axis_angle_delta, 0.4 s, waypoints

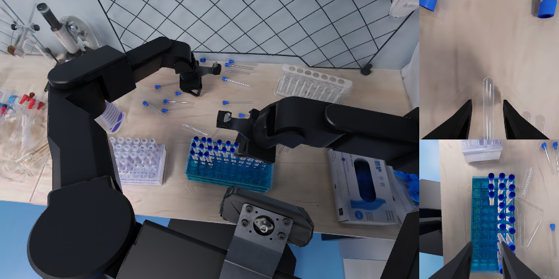R 381 59 210, -7 46 -88, 99 17 1, 32. L 630 276 20, 8 -17 -98, -93 -37 -1, 35. Base. Camera 160 34 722, 39 17 -91, 33 -94 -4

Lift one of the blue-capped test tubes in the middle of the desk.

right position: 0.0 0.0 -0.1; rotation: 0.14 -0.99 -0.07 0.2; gripper: 3.2
left position: 0.0 0.0 -0.3; rotation: 0.06 -0.92 -0.38 0.1; gripper: 3.6
base: 0.0 0.0 0.0
